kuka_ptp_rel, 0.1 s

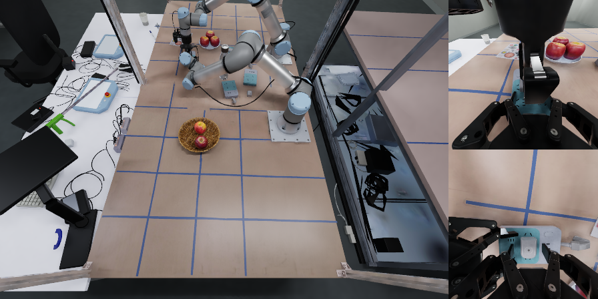R joints 88 -52 83 -122 -90 -10, 705 -261 45, 0 0 -100, 15 -99 0, 68. L joints -110 -151 -66 -24 42 53, 698 -230 41, 6 -81 -58, -100 -8 1, 68. Camera 445 1128 1024, -3 -49 -87, -100 -1 4

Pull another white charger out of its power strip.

L: GRIP(68.4)
